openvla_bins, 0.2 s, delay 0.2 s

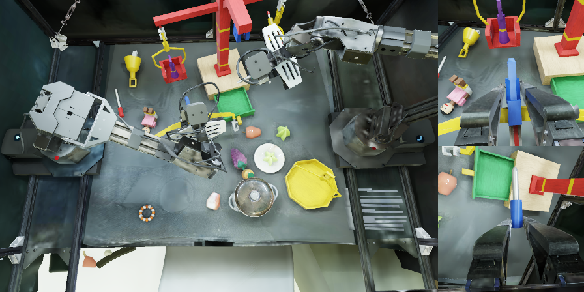R 115 -207 701, -38 8 92, -45 -89 -12, 14. L -85 -104 755, -31 -72 62, 95 -28 14, 17. Camera 828, 0 -29 -96

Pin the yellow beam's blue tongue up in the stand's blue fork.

138 114 101 134 121 139 0 148 110 113 156 123 134 0
